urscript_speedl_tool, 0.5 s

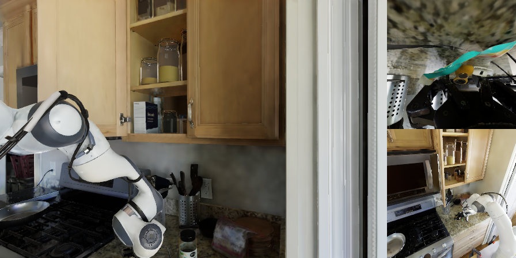R -228 530 830, -30 61 73, -93 -1 -37, 60. Camera 546, 0 1 100, 100 0 0

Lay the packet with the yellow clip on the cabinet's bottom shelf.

speedl(in_tool([0.000, 0.000, -0.001, -0.01, -0.01, 0.00]), a=5)
rq_move(255)
